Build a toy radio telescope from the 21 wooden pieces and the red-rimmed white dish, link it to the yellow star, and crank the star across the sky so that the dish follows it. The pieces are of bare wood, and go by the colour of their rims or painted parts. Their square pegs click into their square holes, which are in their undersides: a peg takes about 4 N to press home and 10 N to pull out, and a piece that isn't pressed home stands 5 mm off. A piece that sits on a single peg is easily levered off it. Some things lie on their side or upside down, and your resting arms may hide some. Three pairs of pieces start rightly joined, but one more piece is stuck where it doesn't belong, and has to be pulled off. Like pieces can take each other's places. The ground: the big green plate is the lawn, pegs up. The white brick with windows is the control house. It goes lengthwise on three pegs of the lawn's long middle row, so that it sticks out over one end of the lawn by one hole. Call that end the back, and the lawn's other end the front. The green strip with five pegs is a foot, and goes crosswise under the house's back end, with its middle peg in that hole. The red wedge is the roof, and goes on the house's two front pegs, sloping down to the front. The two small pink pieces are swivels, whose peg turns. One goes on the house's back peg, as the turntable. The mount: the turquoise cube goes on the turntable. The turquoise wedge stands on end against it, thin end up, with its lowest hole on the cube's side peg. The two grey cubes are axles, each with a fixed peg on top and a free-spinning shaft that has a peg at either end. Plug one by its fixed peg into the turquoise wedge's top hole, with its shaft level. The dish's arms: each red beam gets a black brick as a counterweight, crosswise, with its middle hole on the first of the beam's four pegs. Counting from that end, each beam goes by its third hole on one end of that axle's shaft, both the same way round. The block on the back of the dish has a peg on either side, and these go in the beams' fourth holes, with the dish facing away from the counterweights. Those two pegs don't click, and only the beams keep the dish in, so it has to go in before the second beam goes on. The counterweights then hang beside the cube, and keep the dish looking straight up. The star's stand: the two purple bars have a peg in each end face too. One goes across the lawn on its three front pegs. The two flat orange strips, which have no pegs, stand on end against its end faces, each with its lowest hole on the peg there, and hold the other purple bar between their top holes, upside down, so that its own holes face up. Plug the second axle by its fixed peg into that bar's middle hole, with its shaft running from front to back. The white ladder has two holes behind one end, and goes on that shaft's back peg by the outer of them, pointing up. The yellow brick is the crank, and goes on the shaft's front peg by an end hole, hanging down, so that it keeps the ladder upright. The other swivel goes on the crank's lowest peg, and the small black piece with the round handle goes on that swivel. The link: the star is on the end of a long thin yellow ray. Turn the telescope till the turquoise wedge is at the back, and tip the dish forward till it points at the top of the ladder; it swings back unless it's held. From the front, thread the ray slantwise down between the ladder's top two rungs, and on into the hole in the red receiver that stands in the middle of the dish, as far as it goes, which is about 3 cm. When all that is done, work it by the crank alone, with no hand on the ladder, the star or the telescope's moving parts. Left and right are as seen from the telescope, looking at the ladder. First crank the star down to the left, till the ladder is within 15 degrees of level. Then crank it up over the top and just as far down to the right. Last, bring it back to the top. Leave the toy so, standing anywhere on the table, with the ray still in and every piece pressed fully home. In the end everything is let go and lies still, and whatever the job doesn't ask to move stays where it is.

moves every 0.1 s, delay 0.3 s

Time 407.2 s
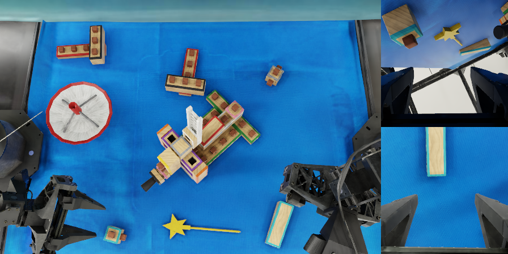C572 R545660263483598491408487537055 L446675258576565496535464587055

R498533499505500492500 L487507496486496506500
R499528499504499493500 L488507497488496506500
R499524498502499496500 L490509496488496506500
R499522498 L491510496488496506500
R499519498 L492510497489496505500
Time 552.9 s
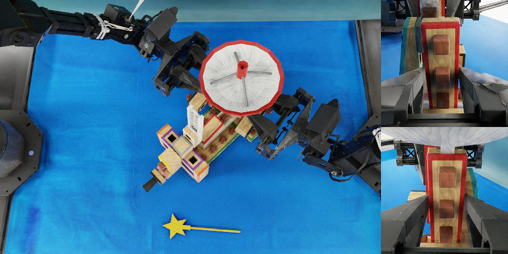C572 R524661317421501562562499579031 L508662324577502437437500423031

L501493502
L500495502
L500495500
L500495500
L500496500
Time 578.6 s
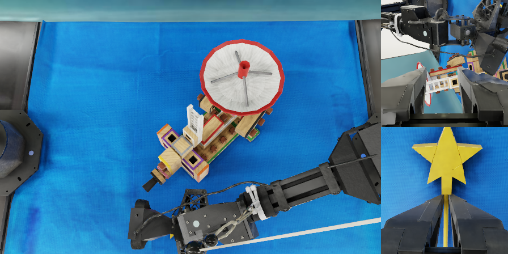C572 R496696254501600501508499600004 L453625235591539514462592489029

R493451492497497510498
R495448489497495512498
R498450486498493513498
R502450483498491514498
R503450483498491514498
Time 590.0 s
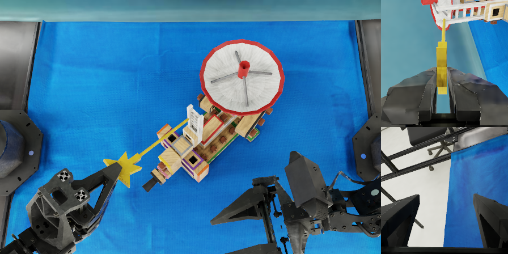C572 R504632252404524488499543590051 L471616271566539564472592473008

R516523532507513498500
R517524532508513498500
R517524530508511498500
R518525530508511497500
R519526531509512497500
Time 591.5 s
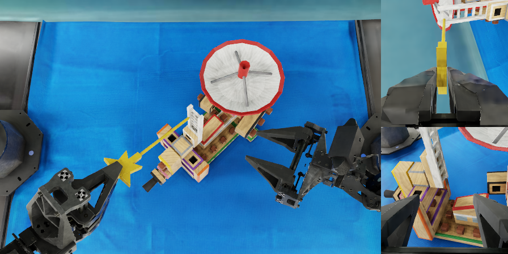C572 R525652292414519548551517584051 L471616271566539564472592473008

R524516522514505500500
R520511519513503501500
R517509516511502501500
R514509515510501500500
R512508512508501498500
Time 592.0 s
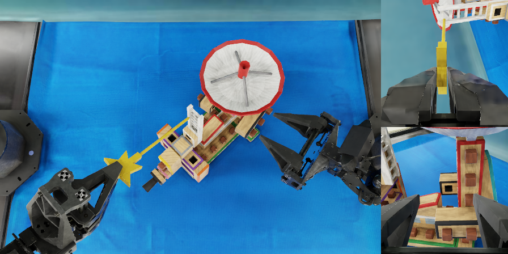C572 R534657302420507560560506580051 L471616271566539564472592473008

R506507511505501497500
R501507509504500497500
R500508510503500497500
R499507509502500497500
R498507507502500497500
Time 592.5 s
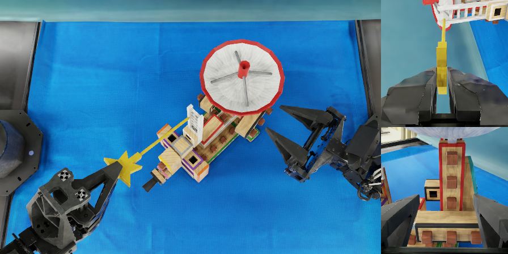C572 R536658306421500561561502579051 L471616271566539564472592473008

R498507506502500497500
R499507504502500498500
R501507503
R502506501
R503505502
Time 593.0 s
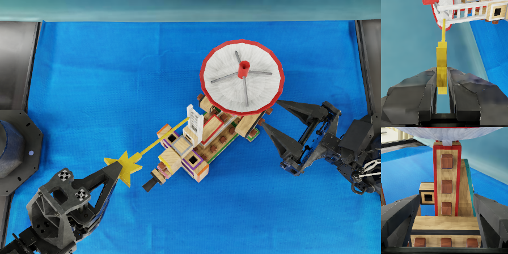C572 R534658308421500561561501579051 L471616271566539564472592473008

R503505502
R503504502
R503504502
R502502501
R502501501
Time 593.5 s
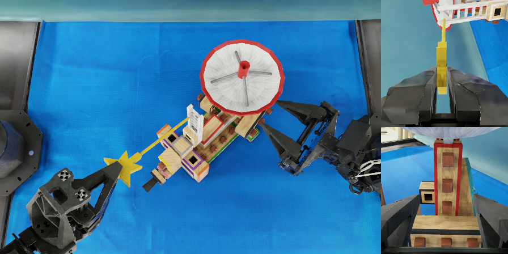C572 R534659309421500561561500579051 L471616271566539564472592473008

hold
hold
hold
hold
hold
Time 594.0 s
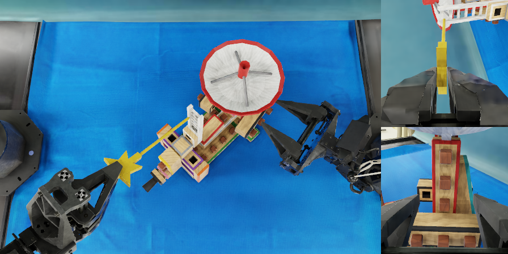C572 R535659309421500561561499579051 L471616271566539564472592473008

R495500503
R490501505499500500500
R485502508
R482501508498500500500
R482501507
R482500506
R487500503
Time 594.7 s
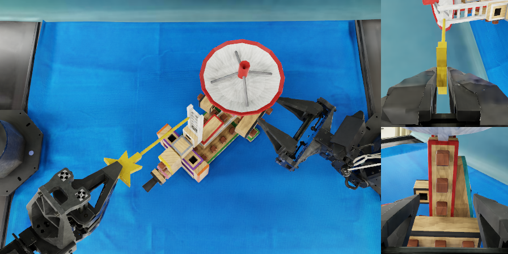C572 R531660312421502562562499579051 L471616271566539564472592473008

R488499503
R489499503
R490499503
R490499503
R489499502
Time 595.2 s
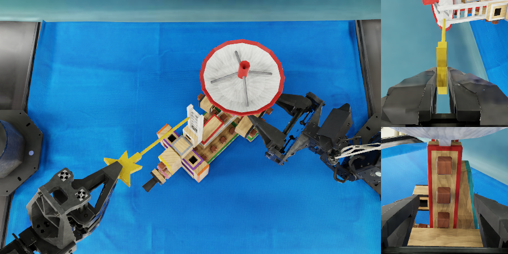C572 R528660315421502561561499579051 L471616271566539564472592473008

R489499503
R489499503
R491499501
R494499500
R495498499
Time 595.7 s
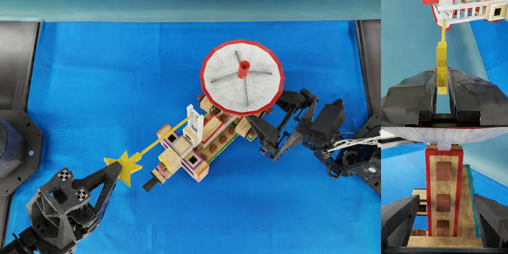C572 R525661317421502562562499579051 L471616271566539564472592473008

R496498499
R496498499
R496498499
R496498499
R498499499
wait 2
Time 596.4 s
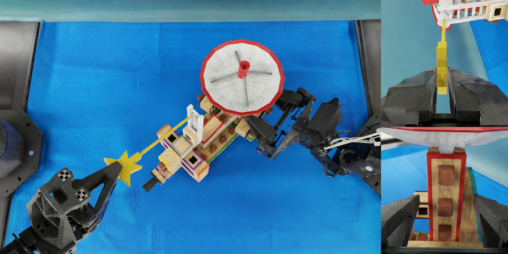C572 R524660317421502561561500579051 L471616272566539564472592473008

hold
R499500500500501500460
R499500500500501500460
R500500500500501500462
R500500499500500500470
R500501499500500499470
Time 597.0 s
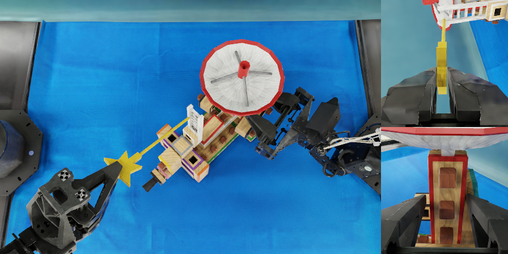C572 R523660317422502562562500578031 L471616272566539564472592473008

R500501499500500499470
hold
hold
hold
R500500499502500498490 L501501500499500500492
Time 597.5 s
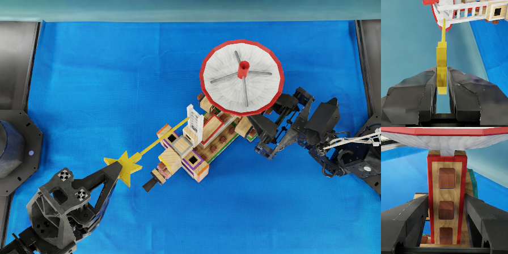C572 R523660317422502562562500578031 L471616271566539564472592473008

R500500499504500496490
R499500499507501495490 L501502500
R499500499508501494490 L500502500499499499492
R499500499509502493490
R499501499510502492490
R499501498511502491490
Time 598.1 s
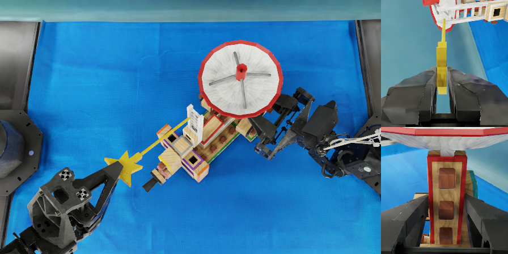C572 R523660317423502564563488577031 L471616272566539564473592472008

R499501499512502491490
R499501499512502491490
R499501499512502490490
R499501499512502490490
R499501499512502490490
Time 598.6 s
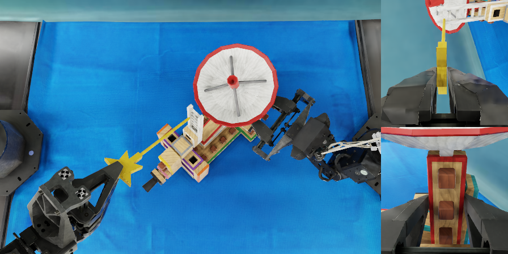C572 R523660317425502566562468571031 L471616272566539564473592472008

R499501499512503490490
R499501499511503490490
R499501499510502490490
R498502499510502491490
R499502499509502492490
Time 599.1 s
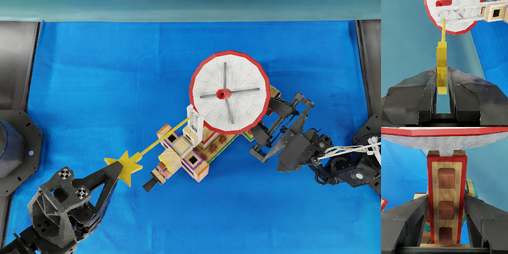C572 R523660317428501570558445561031 L471616272566539564473592471008

R499502499509502492490
R499501500507502493490
R499501500506501493490
R500501500504501496490
hold
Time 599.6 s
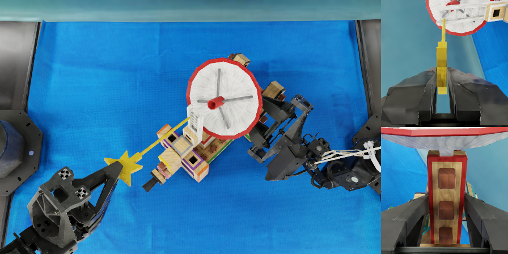C572 R523660316431501572551430550031 L471616272566539564473592471008

hold
hold
hold
L501500500
L501501499500501501492
